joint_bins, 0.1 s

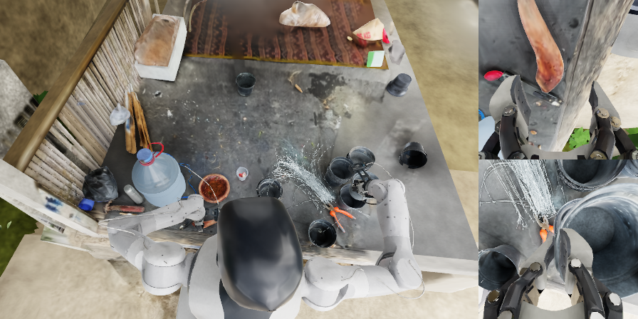R joints -41 -10 39 -77 -14 -25 60, 472 -532 277, 44 12 -89, 37 -93 6, 4. L joints 58 -40 -13 -103 48 -28 -64, 256 231 71, -9 -3 -100, -99 -14 9, 74. Camera -42 29 1415, 47 2 -88, 9 -100 2

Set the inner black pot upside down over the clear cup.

128 128 128 128 128 128 128 0 128 128 128 128 128 128 128 152
